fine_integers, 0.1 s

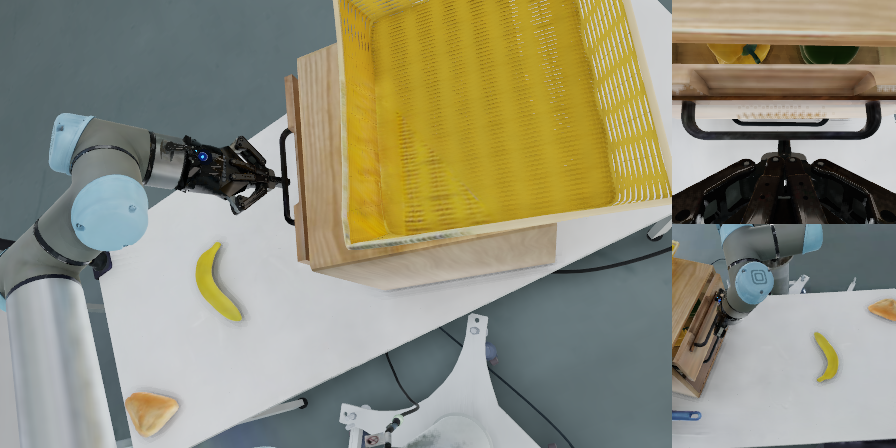R 558 155 269, 9 -47 -88, -98 -20 1, 0. Camera 350 -251 887, 20 43 -88, 9 -90 -42
55777,15466,26884,21473,-17494,5352,0

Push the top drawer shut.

56471,12160,27005,21448,-17489,5397,45
